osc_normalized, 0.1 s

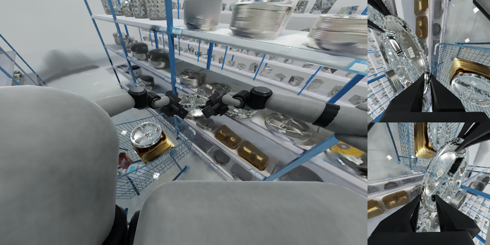R 537 -64 93, 43 42 -80, 57 56 60, 35. L 542 88 78, 39 -45 -81, -56 58 -59, 12. Base. Camera 65 61 481, 70 0 -71, 1 -100 0

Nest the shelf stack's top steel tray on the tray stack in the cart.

[0.000, 0.000, 0.000, 0.000, 0.000, 0.000, 0.20, 0.000, 0.000, 0.000, 0.000, 0.000, 0.000, 1.00, 0.000, 0.000, 0.000]
